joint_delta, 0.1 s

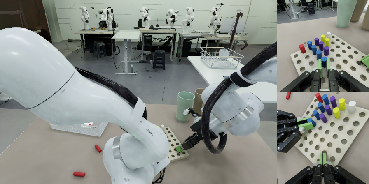R joints 68 -8 -48 -151 62 146 -84, 399 -169 31, 4 65 -76, 79 -49 -38, 0. L joints -40 17 -21 -134 121 127 -149, 417 -60 35, 90 -24 -37, -26 -97 1, 12. Camera -87 -11 565, 88 4 -48, 5 -100 1

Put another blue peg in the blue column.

L498502502501503501497488
